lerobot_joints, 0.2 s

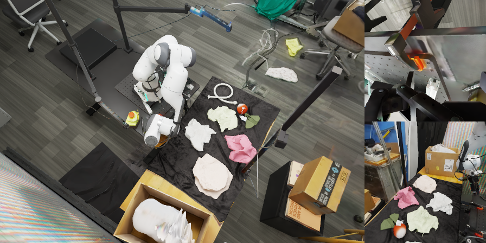R joints 19 35 -56 -143 32 113 121, 191 -177 61, -47 45 -75, -29 -89 -35, 88. Camera 800 -582 1508, -30 34 -89, 75 67 0
{"j1.pos": 18.7, "j2.pos": 35.1, "j3.pos": -55.5, "j4.pos": -142.5, "j5.pos": 32.1, "j6.pos": 113.3, "j7.pos": 121.5, "grip.pos": 100}

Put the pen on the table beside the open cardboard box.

{"j1.pos": 21.0, "j2.pos": 43.6, "j3.pos": -60.8, "j4.pos": -139.8, "j5.pos": 34.4, "j6.pos": 114.6, "j7.pos": 134.7, "grip.pos": 100}
